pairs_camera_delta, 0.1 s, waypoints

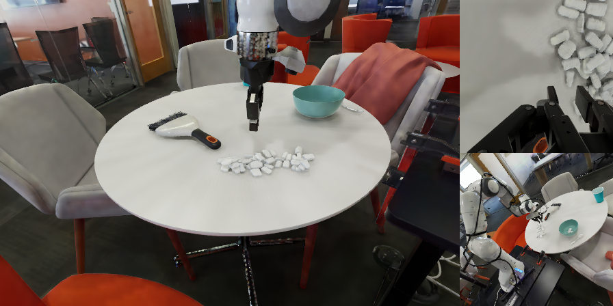R 64 -75 619, 3 84 55, -20 54 -82, 27. Camera 371, -7 -83 -55

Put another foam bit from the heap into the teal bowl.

position x=-11 y=+17 z=-3 rotation rx=+0.6 ry=+2.7 rz=-0.6 grip=-1
